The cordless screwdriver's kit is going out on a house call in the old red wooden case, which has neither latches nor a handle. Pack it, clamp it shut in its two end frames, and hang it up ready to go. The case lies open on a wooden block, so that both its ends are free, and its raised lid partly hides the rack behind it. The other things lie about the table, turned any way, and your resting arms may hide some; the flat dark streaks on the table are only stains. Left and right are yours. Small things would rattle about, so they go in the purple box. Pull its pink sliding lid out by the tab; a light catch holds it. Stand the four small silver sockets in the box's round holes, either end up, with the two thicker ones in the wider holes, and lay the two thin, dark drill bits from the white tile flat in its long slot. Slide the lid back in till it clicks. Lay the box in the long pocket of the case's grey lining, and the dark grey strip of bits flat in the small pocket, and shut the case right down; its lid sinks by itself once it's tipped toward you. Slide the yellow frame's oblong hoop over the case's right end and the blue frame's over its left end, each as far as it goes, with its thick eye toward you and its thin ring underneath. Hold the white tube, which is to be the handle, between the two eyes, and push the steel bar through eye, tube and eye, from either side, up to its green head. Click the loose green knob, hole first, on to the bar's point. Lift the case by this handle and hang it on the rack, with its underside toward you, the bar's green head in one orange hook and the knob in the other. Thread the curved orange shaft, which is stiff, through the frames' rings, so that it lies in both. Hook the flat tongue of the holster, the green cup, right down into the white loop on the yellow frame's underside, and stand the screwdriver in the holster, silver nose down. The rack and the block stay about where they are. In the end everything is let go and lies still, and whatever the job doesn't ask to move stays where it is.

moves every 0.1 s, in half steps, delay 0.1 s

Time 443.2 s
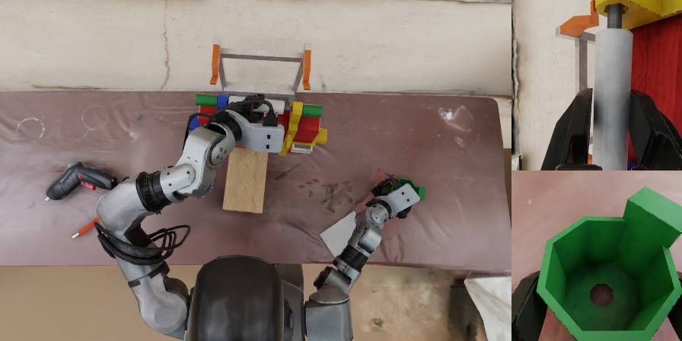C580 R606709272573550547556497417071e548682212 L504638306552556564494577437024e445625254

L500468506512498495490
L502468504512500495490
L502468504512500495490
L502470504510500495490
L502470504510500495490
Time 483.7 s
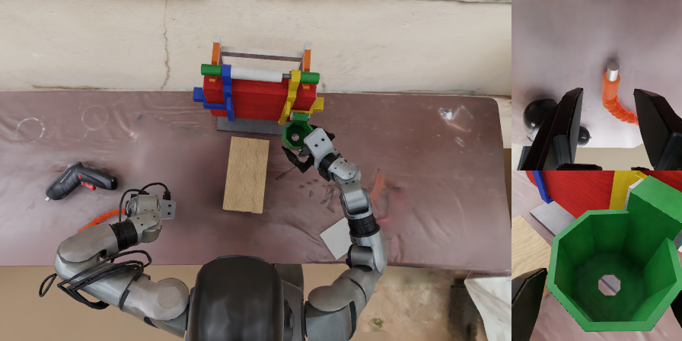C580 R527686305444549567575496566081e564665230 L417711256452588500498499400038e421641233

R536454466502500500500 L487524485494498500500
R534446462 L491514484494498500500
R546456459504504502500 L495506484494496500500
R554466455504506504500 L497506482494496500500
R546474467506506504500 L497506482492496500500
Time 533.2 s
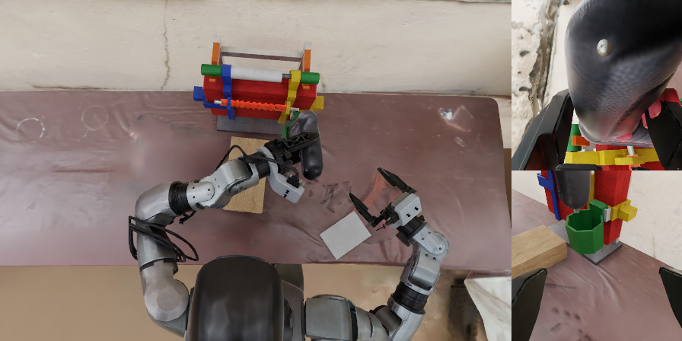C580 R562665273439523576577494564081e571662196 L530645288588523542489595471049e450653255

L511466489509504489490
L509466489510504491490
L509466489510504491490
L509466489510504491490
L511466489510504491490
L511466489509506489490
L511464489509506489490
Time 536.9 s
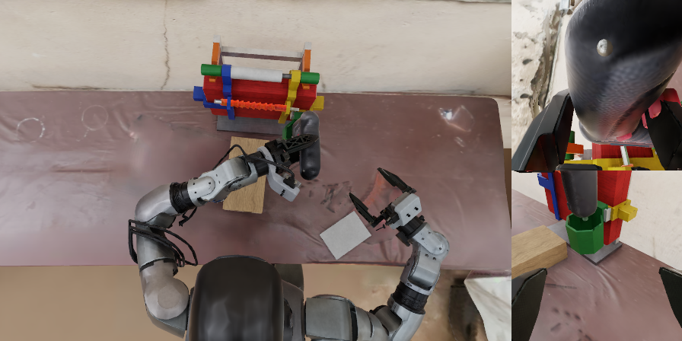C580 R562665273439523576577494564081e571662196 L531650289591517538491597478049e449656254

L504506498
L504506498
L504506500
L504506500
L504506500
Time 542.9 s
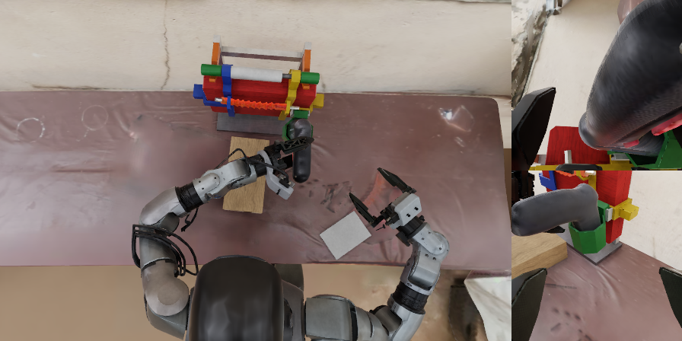C580 R562665273439523576577494564081e571662196 L532668291592516536491597479081e449663251

L496496508
L496496508
L474494505
L454492503
L436488496
L435484488
L435482480502498496500
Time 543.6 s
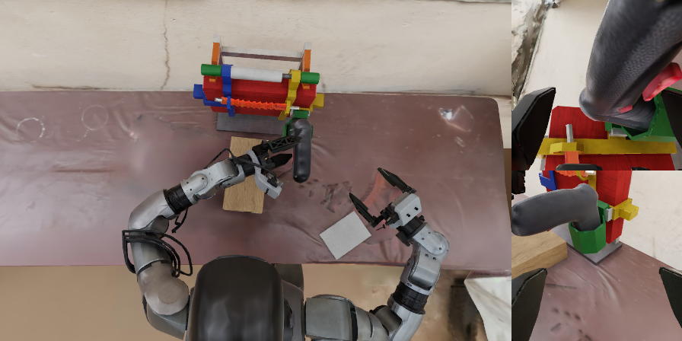C580 R562665273439523576577494564081e571662196 L523668291591517537490597479081e442662248

L434480472502496496500
L430482468502488496500
L432478462502486496500
L444478467504486496500
L442480469504486498500e455486442
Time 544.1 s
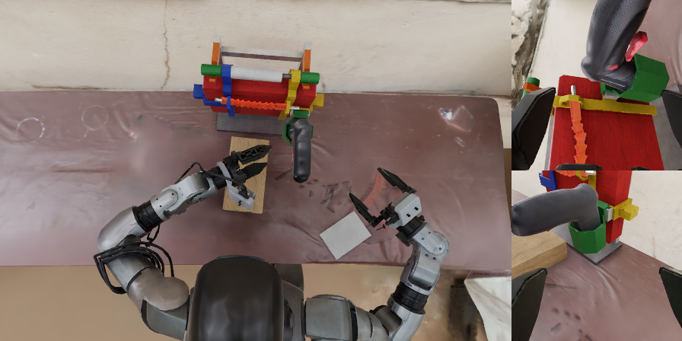C580 R562665273439523576577494564081e571662196 L507666285588517543492597478081e429659238

L438480467504484496500e456478436
L438482469502484498500
L448476475504488498500
L457484480504490498500
L463488482504492498500
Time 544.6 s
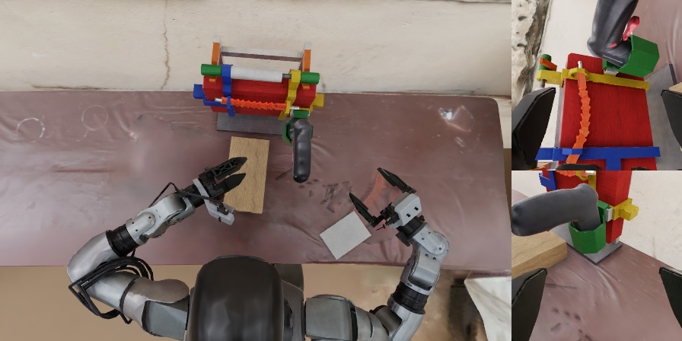C580 R562665273439523576577494564081e571662196 L495664279583516553495597478081e420653226

L473490483502494498500
L479492487
L483496491500496498500
L484498493
L484500493500496500500
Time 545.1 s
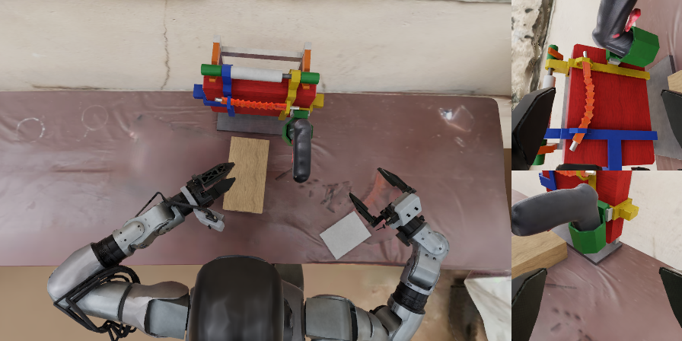C580 R562665273439523576577494564081e571662196 L489662276582515556497598479081e417645221

L484500493
L486502493500494500500
L486502493
L490502497
L492502500
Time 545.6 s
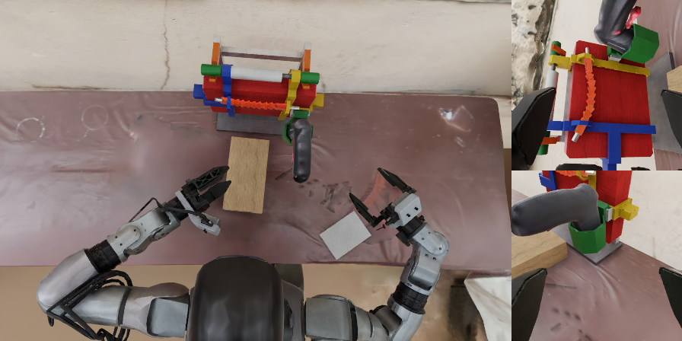C580 R562665273439523576577494564081e571662196 L487662274580514558498598479081e417639219

L496504500
L496506500
L496508500
L494508500
L494508500
L494508500
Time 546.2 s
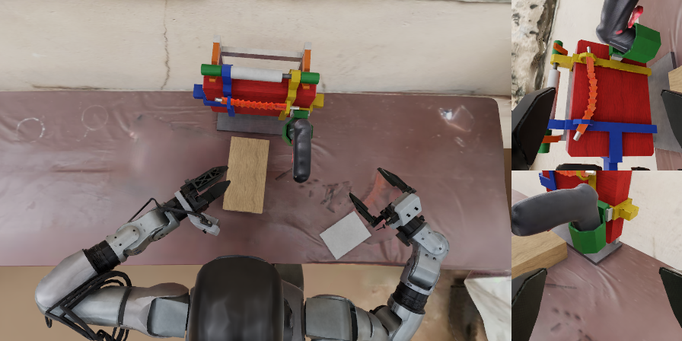C580 R562665273439523576577494564081e571662196 L486661274580513558499598480081e417638218

L496508500
L496508500
L496506502
L496506502
L496506502
L496504502
L496504502
L496504500
L496504500
L498504500
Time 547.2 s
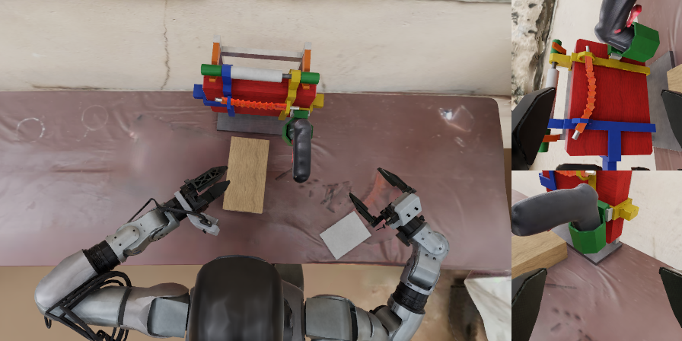C580 R562665273439523576577494564081e571662196 L486662274580514558498598479081e417638218

hold
hold
hold
hold
hold
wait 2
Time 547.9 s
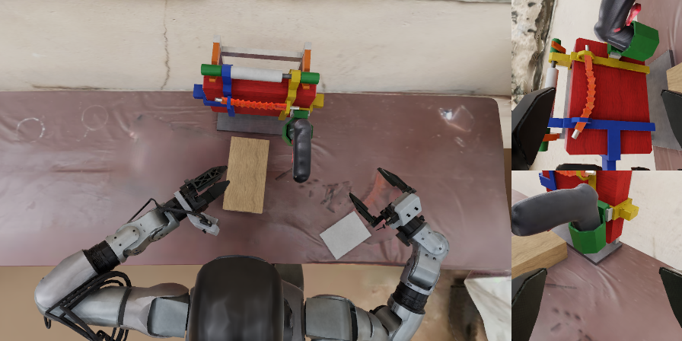C580 R562665273439523576577494564081e571662196 L486662274580514559498598479081e417638218

hold
hold
hold
hold
hold
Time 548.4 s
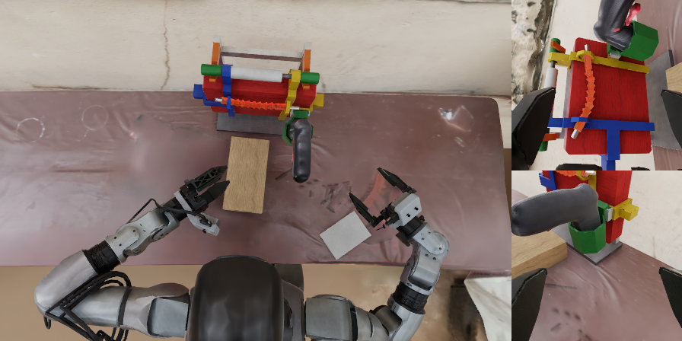C580 R562665273439523576577494564081e571662196 L486662274580514559498598479081e417638218

hold
hold
hold
hold
hold
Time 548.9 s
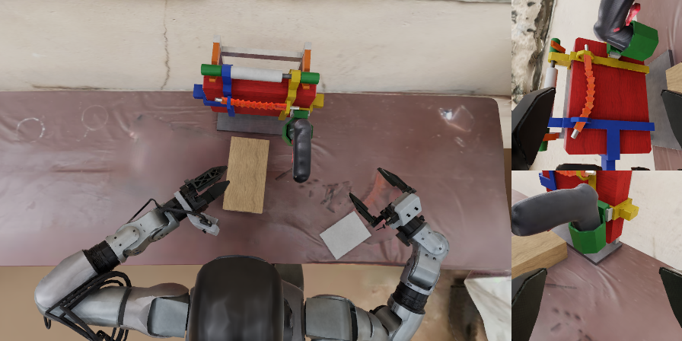C580 R562665273439523576577494564081e571662196 L486662274580514559498598479081e417638218

done
